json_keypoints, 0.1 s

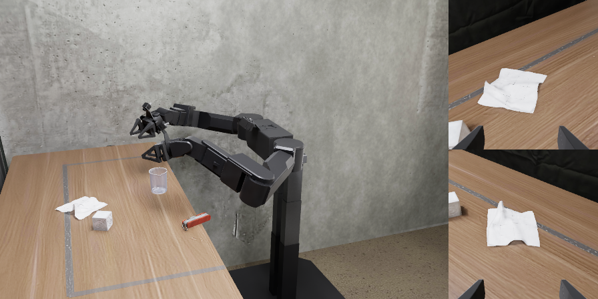R 661 -135 222, 82 49 -30, 54 -84 10, 50. L 659 133 227, 83 -48 -28, -53 -84 -14, 49. Base. Camera 900 1710 819, -31 -89 -34, -95 33 0
{"right": {"points": [562.5, -194.2, 258.1, 642.0, -106.1, 218.9, 679.5, -164.4, 225.8]}, "left": {"points": [559.6, 190.2, 260.6, 641.1, 104.0, 221.8, 677.6, 161.7, 231.3]}, "base": [0.0, 0.0, 0.000]}

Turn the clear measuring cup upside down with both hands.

{"right": {"points": [556.1, -197.3, 238.7, 622.2, -98.8, 199.2, 668.2, -150.7, 208.8]}, "left": {"points": [554.5, 192.4, 243.9, 623.5, 96.5, 203.0, 668.3, 148.7, 216.4]}, "base": [-0.2, -0.1, 0.000]}
